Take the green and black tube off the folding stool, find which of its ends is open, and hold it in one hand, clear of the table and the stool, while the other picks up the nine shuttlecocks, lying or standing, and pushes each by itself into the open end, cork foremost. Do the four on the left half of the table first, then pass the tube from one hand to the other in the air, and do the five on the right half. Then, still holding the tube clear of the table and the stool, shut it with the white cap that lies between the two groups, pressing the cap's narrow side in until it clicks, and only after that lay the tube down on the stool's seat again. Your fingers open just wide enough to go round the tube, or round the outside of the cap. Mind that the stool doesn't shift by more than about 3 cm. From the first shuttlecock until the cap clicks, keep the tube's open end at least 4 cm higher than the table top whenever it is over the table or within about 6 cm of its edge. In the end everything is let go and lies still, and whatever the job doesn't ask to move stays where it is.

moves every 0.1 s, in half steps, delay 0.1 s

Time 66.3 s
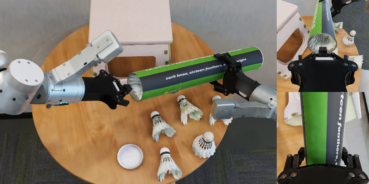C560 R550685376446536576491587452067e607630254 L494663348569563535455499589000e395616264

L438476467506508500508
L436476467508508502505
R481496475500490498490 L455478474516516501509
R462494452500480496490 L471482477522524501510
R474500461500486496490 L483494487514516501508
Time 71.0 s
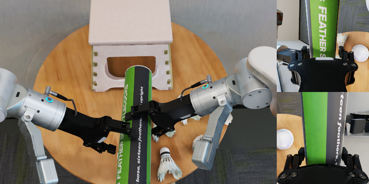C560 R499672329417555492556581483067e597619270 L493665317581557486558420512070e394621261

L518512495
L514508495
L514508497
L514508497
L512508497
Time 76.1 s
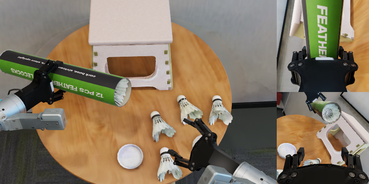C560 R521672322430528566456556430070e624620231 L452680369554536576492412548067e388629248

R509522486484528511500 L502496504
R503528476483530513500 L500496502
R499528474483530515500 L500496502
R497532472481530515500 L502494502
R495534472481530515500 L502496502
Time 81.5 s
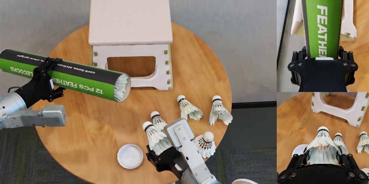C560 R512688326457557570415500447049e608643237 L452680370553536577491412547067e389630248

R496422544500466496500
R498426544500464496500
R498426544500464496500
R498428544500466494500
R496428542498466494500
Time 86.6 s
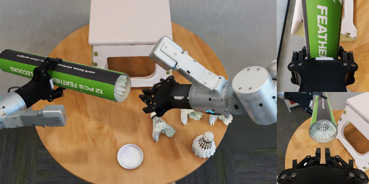C560 R504661341432562538452500413007e605626259 L452680370553536577491412547067e389630248

R541552478504532504510
R527570473502534506519
R519572475502532506514
R515574477500532506520
R515574477500534506513
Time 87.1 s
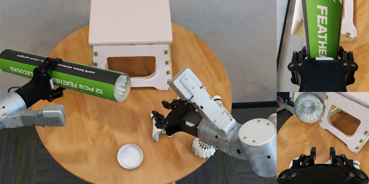C560 R513673338444557560429503430029e610634246 L452680370553536577491412547067e389630248

R513572477502534506519
R511574475502532506513
R511578475500532506528
R509576476500528506522e468550457
R505560480500518504513e474538465
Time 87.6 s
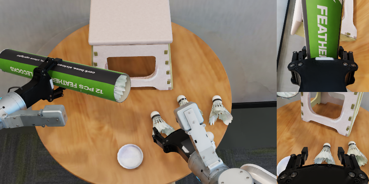C560 R517689336463551577410502455062e606646236 L452680370553536577491412547067e389630248

R505550486498512502500
R506540494498510502500
R504538494498508500500
R504534494500506500500
R502528494
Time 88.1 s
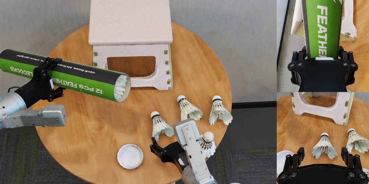C560 R518699334470550581406501465070e601652231 L452680370553536577491412547067e389630248

R504524492498504500500
R502520494
R502520494500504500500
R504522496
R502520494498502502500
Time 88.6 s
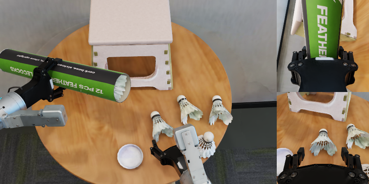C560 R519703333472550582405501468070e599653230 L452680370553536577491412547067e389630248

R502512496
R500508496
R500506496
R500504496
R502504496
R502504498
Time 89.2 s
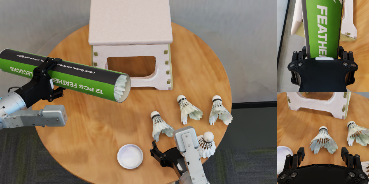C560 R519705333473550582405500468070e599654230 L452680370553536577491412547067e389630248

hold
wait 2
R495516522502502498500
R490530543
R484526547
R486520545
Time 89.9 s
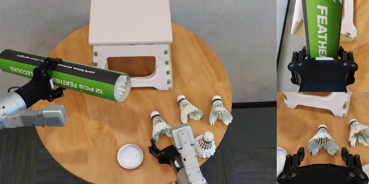C560 R518710337474550582405500469070e595655232 L452680370553536577491412547067e389630248

R487512533502502500494
R491506522500502500494
R493500512500500500479
R496498508502500500482
R496498506502500500489
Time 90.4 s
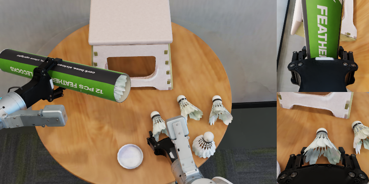C560 R516713343475550583404500470054e591657236 L452680370553536577491412547067e389630248

R496498504
R490466500498484498500
R484434497496468496500
R490408502498464494500
R494406504498466494500
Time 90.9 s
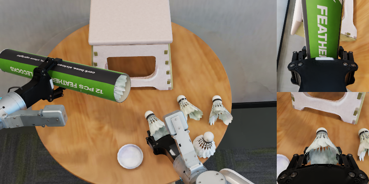C560 R513706341463553576410500456049e596652238 L452680370553536577491412547067e389630248

R494404506500466494500
R494404504500466494500
R494402504498466494500
R494400506498466494500
R496396508500468494500
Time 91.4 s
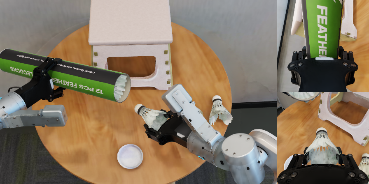C560 R510685339443559557429500429049e605639246 L452680370553536577491412547067e389630248

R496396508500468494500
R496398506500466494500
R498400508500466494500
R502438510500482496500
R505474514
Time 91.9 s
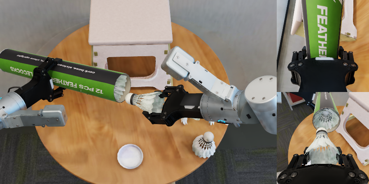C560 R508662338431563536454500411049e608625256 L452680370553536577491412547067e389630248

hold
Re498508498
Re498508498
hold
hold
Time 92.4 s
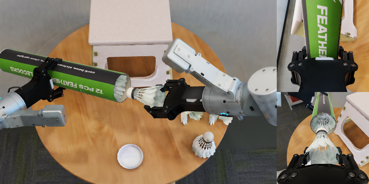C560 R508660339431563536454500411049e608624257 L452680370553536577491412547067e389630248

hold
hold
hold
hold
hold
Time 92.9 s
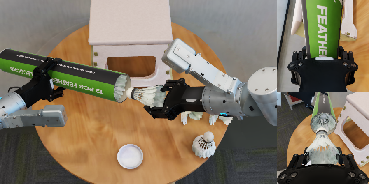C560 R508660339431563536454500411049e607625258 L452680370553536577491412547067e389630248

R475510513
R449518526
R457514518
R463510520
R459514526
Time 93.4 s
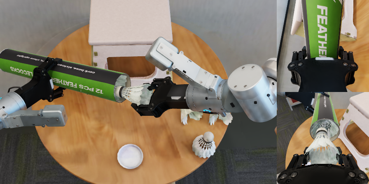C560 R501663343431563535454500411049e601627262 L452680370553536577491412547067e389630248

R457512520
R469506515
R484502511502500500516
R492500506502500500516
R500500502502500500511
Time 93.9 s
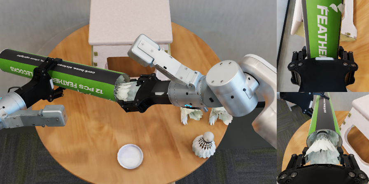C560 R494666347431563536454500411058e595628266 L452680370553536577491412547067e389630248

hold
R524490489
R547484480
R555482477
R551482478
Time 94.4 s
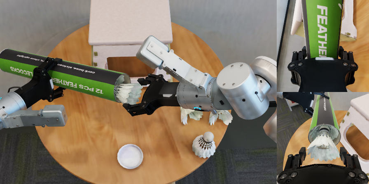C560 R499664344431563536454500411064e599627264 L452680370553536577491412547067e389630248

R531490485500500500460
R516496495500500500460
R500502500500500500460
R492502504500500500466
R477508513500500500478
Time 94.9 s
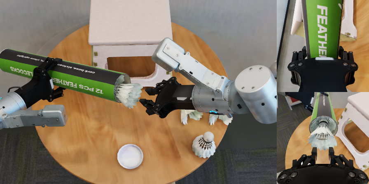C560 R504662342431563536454500411014e603626261 L452680370553536577491412547067e389630248

R463514520500500500493
R451514524
R445512529
R445510529
R447510526
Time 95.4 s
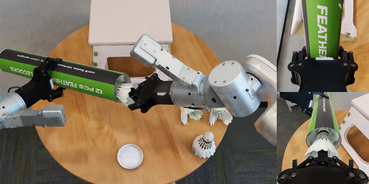C560 R493666347431563535454500411000e595628266 L452680370553536577491412547067e389630248

R459506522
R469502517
R500492502
R528484489
R551478480
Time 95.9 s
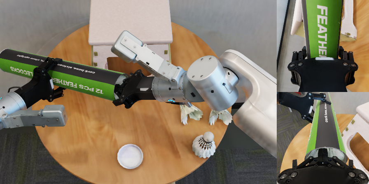C560 R487667350431563535454500411000e590629270 L452680370553536577491412547067e389630248

R561476473
R559476473
R563480473
R567486471502498500500
R567490475
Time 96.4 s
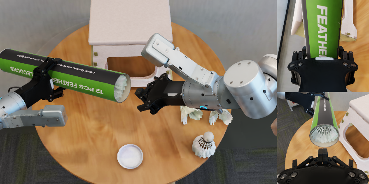C560 R501661343431563535455500411000e602626262 L452680370553536577491412547067e389630248

R567506481500496500500
R567520483500492500500
R567530487500494498500e532496462
R565538487500494498500e527500467
R564540489500492500500
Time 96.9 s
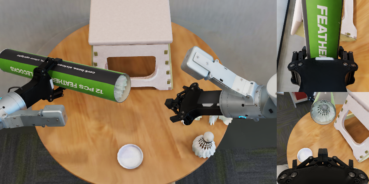C560 R517664337428562531461501408000e612623253 L452680370553536577491412547067e389630248

R564544491498492500500
R564546491498492500500
R566546491500492500500
R564544491500492498500
R564544491498492498500
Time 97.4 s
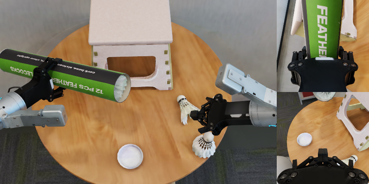C560 R531674335425562525470501405000e616622247 L452680370553536577491412547067e389630248

R564544491498492500500
R564544491500494500500
R562546489500492498500
R560548489498492498500
R554544494498494500500
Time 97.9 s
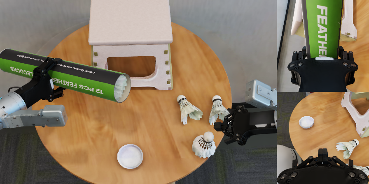C560 R546684332423562518478501402000e617623245 L452680370553536577491412547067e389630248

R532528495
R520528497500498500500
R514530495
R514534495498498498500
R512526495
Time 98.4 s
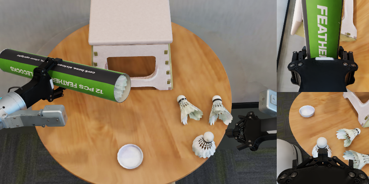C560 R554692331423562515481501402000e616625246 L452680370553536577491412547067e389630248

R508520498
R508518498500498500500
R506516496
R506516498
R506516496
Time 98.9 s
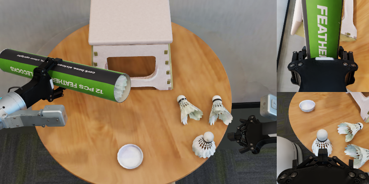C560 R556696331423562515482501402000e614626247 L452680370553536577491412547067e389630248

R506514496
R502508498e498492508
R500504498e500490508
R504498502
R504496504
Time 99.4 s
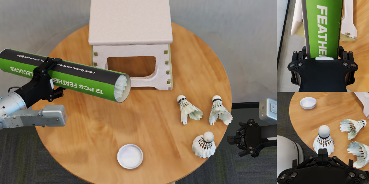C560 R556699330423562514482500402000e614626248 L452680370553536577491412547067e389630248

R504496504
R504496504
R502498502
hold
hold
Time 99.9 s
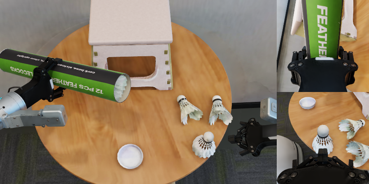C560 R556698330423562514482500402000e614626248 L452680370553536577491412547067e389630248

hold
R480506505500496502500
R460512510
R452510508
R458506506
R464500504
R466498504
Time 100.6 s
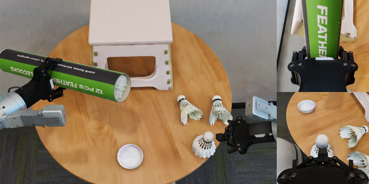C560 R548700332422561513484500401000e611627251 L452680370553536577491412547067e389630248

R468498503
R466500502
R466500500
R466500500
R466496504
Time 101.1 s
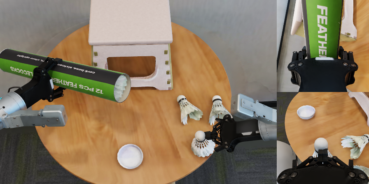C560 R541699333422561513484500401000e610628252 L452680370553536577491412547067e389630248

R464496504
R484490501
R506484498
R522500495500504504540
R524514495502508508540
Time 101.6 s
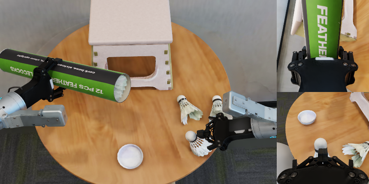C560 R538697334422561513484501401004e609628253 L452680370553536577491412547067e389630248

R524526491500508508540
R520524491498508506540
R516520493498508504530
R514516493500504504517
R510516494500506506505
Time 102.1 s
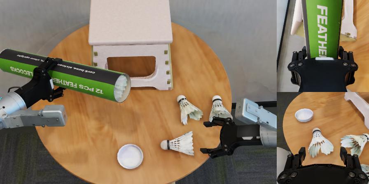C560 R542700333419556519478501402067e611630249 L452680370553536577491412547067e389630248

R506518492500510508500
R503520488500512510500
R502516490500510508500
R502510492
R500504494
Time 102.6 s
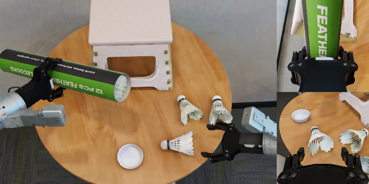C560 R543703332417550526471501404070e612632246 L452680370553536577491412547067e389630248

hold
hold
hold
hold
hold
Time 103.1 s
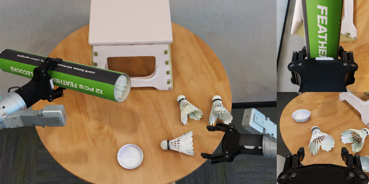C560 R543704331417550526470500405070e611633246 L452680370553536577491412547067e389630248

hold
R474516503500486502500
R450532504500474502500
R448528510500478500500
R458520512500490500500
R462518512
R468516507500500498493
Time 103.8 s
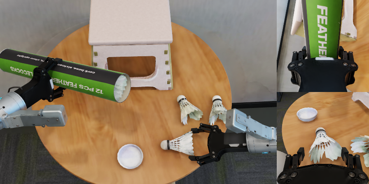C560 R534710332414549514483500401070e602637254 L452680370553536577491412547067e389630248

R478510505500500498493
R488504503500498500480
R492502502500498500483
R496500502500500500489
R496500502
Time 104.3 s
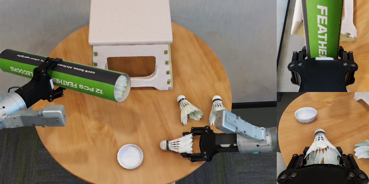C560 R530712333414549514483500401050e600638255 L452680370553536577491412547067e389630248

R474460509500510496500
R453420514500520492500
R444394509502520492500
R450390510502520492500
R455388512502520492500
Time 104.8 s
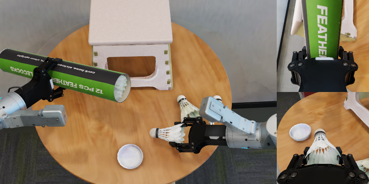C560 R522698336421555526468500405049e607633251 L452680370553536577491412547067e389630248

R457388512502520492500
R460386512502520494500
R462384512502520494500
R464384512504522492500
R460382512504520492500
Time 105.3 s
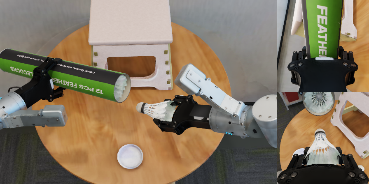C560 R513672339433561541449502414049e610628251 L452680370553536577491412547067e389630248

R470424503504508498500
R486466503
hold
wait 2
R475508515
R451518528500502498500
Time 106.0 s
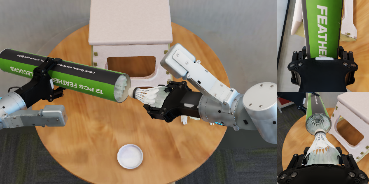C560 R508660340437562547443504418049e607627255 L452680370553536577491412547067e389630248

R451518520
R457514516
R459516522
R461514518
R469510513
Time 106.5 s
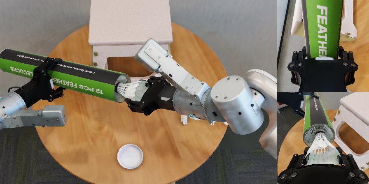C560 R498664346438563547443504418049e599631262 L452680370553536577491412547067e389630248

R480506509500500500516
R490504502500500500516
R498502500500500498511
R500502500
R520494489498492500500
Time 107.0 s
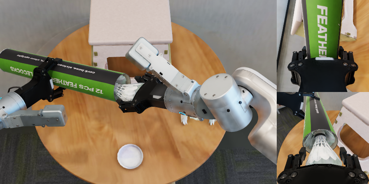C560 R495665347438563547442504418064e596631264 L452680370553536577491412547067e389630248

R539486478496484502500
R553482482496484500500
R551482480496484500500
R532488491498492500460
R516496499500500498460
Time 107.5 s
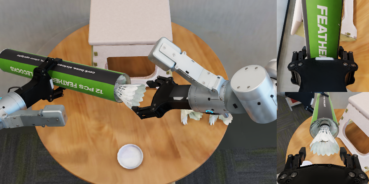C560 R503662342431563536454500411059e603625261 L452680370553536577491412547067e389630248

R498502500500500500460
R492504504500500500466
R477510513500500500478
R461516518500498500493
R449516522
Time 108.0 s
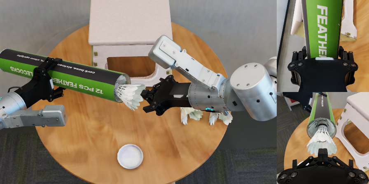C560 R501663344431563536454500411000e602625263 L452680370553536577491412547067e389630248

R445516527
R443514527
R447514524
R457510518
R467508514
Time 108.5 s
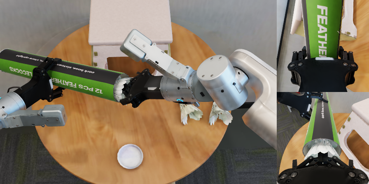C560 R489667350431563536454500411000e592627269 L451680371553536577491412547067e389630248

R496498498 L506496498
R523490483 L506496498
R549482476
R559478469 L494502502
R557480471 L494502502
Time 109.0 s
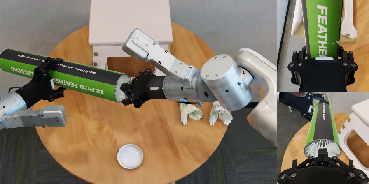C560 R493664348431563535454500411000e595626268 L452680370554535576491412547067e389630248

R561488473500506500514
R567492473500510500507
R571498471500510498500
R543500482
R542518490502514500507
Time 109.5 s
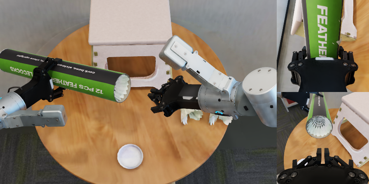C560 R508660342433563540450501414005e607625257 L452680370553536577491412547067e389630248

R554532494504526502508
R548534490500522502505
R542540492500524502510
R550544502502534504509
R532538493500520502506
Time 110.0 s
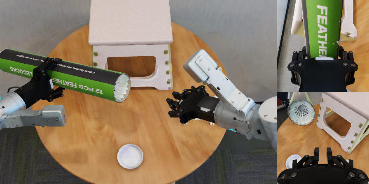C560 R520666342443560556432503427016e613629247 L452680370553536577491412547067e389630248

R532538493500520502510
R546542502504532502509e502532456
R532538493500520502506e501526468
R528538491498518504510
R546540502502530504509
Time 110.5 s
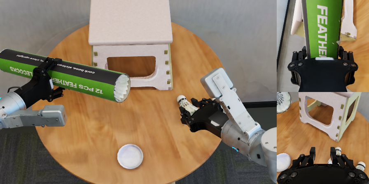C560 R529675343455557569418503443030e614634238 L452680370553536577491412547067e389630248

R532536495500520502506
R530538493500520502511
R546542502504532502510
R528538495500520502506
R528538493500520502510
